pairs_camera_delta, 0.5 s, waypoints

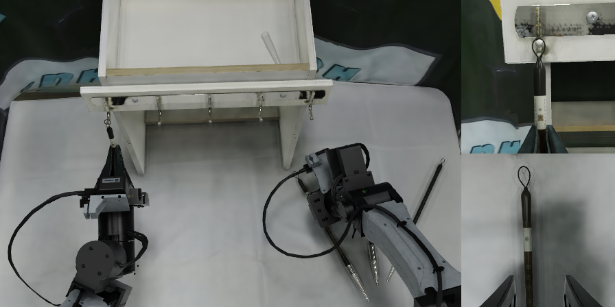R 187 96 1057, -15 7 99, 91 -38 17, 35. L -191 1 864, -6 -99 15, 100 -5 4, 7. Camera 1058, 0 -39 -92

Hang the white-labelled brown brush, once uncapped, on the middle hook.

R: position x=-5 y=-2 z=-1 rotation rx=+0.5 ry=-0.4 rz=-0.4 grip=+1 | L: position x=+0 y=+1 z=+0 rotation rx=+0.0 ry=+0.1 rz=+0.0 grip=-7
